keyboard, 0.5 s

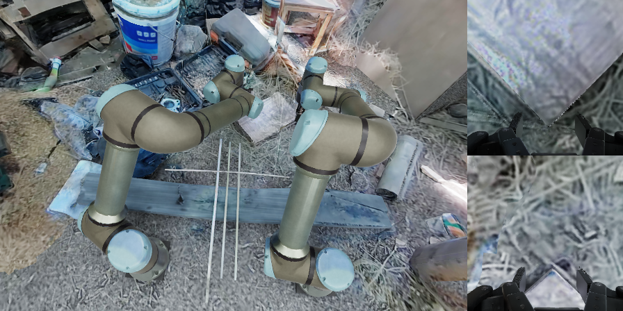R 316 1004 754, 0 100 1, -26 1 -96, 62. L 8 1008 763, -1 100 0, -22 -1 -98, 64. Camera 1045, 1 88 47, 100 -1 0

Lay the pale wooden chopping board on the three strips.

R> f2 L> x1
